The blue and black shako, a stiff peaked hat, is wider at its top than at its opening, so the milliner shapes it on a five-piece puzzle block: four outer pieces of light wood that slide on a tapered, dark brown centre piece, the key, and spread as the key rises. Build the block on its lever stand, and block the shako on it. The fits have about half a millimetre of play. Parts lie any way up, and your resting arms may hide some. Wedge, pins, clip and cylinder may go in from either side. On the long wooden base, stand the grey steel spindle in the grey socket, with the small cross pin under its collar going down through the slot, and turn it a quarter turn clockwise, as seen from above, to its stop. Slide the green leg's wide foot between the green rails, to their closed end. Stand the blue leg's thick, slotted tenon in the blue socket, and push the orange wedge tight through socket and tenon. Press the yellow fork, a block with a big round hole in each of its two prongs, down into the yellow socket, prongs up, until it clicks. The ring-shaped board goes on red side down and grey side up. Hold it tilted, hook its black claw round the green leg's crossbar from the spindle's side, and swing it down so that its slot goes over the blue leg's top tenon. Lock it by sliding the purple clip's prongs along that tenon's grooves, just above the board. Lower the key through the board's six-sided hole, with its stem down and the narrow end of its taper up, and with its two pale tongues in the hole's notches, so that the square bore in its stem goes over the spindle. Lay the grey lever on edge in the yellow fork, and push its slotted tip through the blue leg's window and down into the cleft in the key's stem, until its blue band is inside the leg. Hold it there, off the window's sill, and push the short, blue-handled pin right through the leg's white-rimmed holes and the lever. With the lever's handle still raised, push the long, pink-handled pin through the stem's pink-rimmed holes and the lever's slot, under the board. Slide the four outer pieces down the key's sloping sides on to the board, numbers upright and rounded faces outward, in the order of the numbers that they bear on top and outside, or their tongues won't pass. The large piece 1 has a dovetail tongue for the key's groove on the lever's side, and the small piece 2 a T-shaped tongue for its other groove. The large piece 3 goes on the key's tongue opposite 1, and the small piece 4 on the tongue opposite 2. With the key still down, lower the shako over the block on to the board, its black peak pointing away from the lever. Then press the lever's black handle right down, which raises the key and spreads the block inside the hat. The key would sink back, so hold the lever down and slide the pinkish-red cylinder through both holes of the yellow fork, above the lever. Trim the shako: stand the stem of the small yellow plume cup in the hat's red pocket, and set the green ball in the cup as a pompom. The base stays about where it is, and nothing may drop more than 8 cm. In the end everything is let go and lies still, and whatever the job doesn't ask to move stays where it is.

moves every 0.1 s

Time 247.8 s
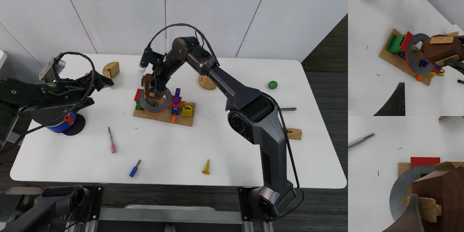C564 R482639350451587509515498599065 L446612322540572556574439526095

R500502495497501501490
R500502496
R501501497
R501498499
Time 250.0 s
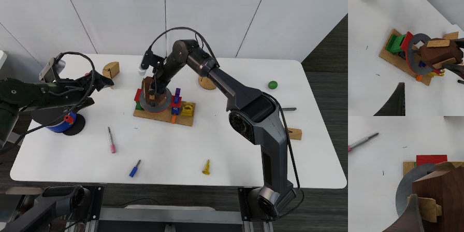C564 R482641348451587506516502599065 L446612322540572556574439526095

R499504502
R499505502
R499506502
R500507502
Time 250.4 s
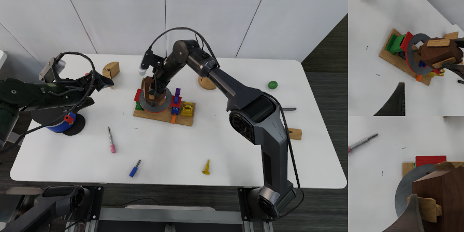C564 R482641348450586507516502599065 L446612322540572556574439526095

R500509502
R499511501
R499510501
R499510501
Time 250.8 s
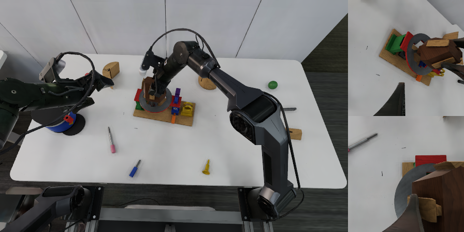C564 R482642348450586507517502599065 L446612322540572556574439526095

R499507501
R499506502
R499506502
R499506502
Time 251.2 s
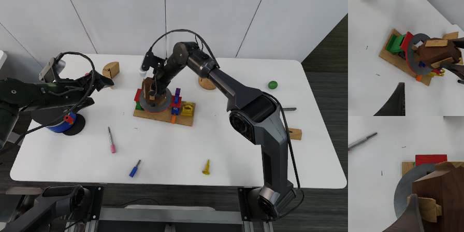C564 R482643348450586507516501599065 L446612322540572556574439526095

R499504501
hold
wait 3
R500502500
R500505500
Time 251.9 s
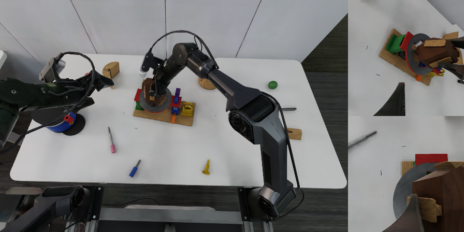C564 R482644348450586507516501599065 L446612322540572556574439526095

R500508500
R500510500
R500510500
R500509500
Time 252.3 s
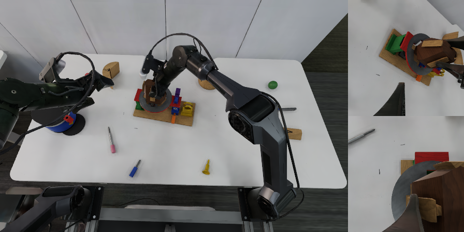C564 R482646349451587507515500599065 L446612322540572556574439526095

R500508500
R500506500
R500505499
R500505499
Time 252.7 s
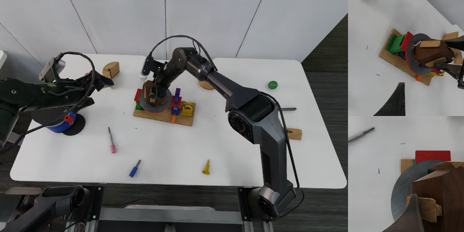C564 R482648349451587507515500599065 L446612322540572556574439526095

R500505500
R500504500
R500504500
R500504499
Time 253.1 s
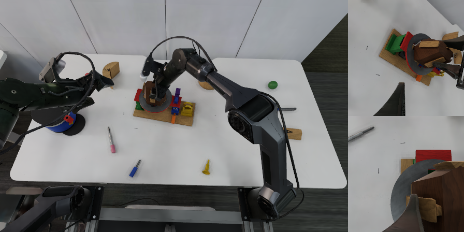C564 R482649349451587507515500599065 L446612322540572556574439526095

R500505499
R501505500
R500505500
R500505500
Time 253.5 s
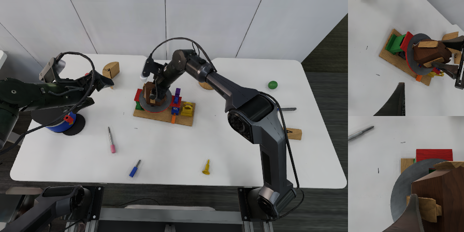C564 R482650348451587507515500599065 L446612322540572556574439526095

R501507500
R501509500
R500510500
R500511500
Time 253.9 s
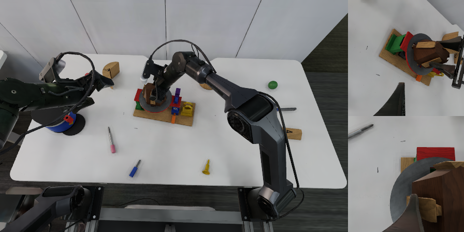C564 R481652348451587507515500599065 L446612322540572556574439526095

R501510500
R501510500
R501508500
R500507500
